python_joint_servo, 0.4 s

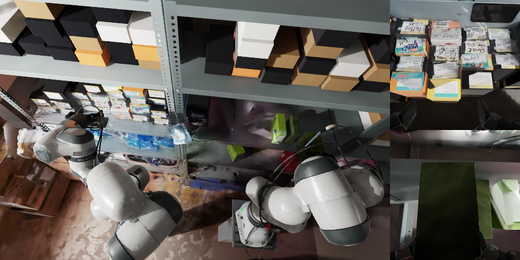R joints -39 -16 -32 -163 87 124 34, 318 -600 506, 92 7 -39, -7 100 1, 77. L joints 50 -58 -1 -168 -67 134 -92, 348 522 685, 85 0 -52, 0 100 0, 89. Camera -181 19 1520, 49 2 -87, 7 -100 2
right.servo_j([-0.686, -0.276, -0.551, -2.843, 1.516, 2.167, 0.587])
right.gripper.move(0.077)
left.servo_j([0.874, -1.004, -0.022, -2.929, -1.164, 2.345, -1.609])
left.gripper.move(0.089)

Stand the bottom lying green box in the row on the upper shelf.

right.servo_j([-0.568, -0.204, -0.427, -2.787, 1.852, 2.285, 0.547])
right.gripper.move(0.037)
